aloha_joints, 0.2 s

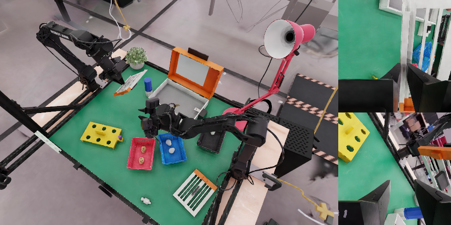R joints 12 97 51 27 12 -57, -59 26 186, 1 95 -31, 49 26 83, 30. L joints 10 51 46 -46 4 -90, 23 207 206, 3 -65 -76, 13 -75 64, 7. Camera -389 -344 914, 46 31 -83, 55 -83 0
[0.166, 0.888, 0.810, -0.804, 0.065, -1.566, 0.09, 0.204, 1.688, 0.883, 0.479, 0.203, -0.987, 0.38]

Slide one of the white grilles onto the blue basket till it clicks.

[0.032, 0.874, 0.751, -0.632, -0.013, -1.643, 0.00, 0.185, 1.655, 0.812, 0.604, 0.178, -1.097, 0.38]
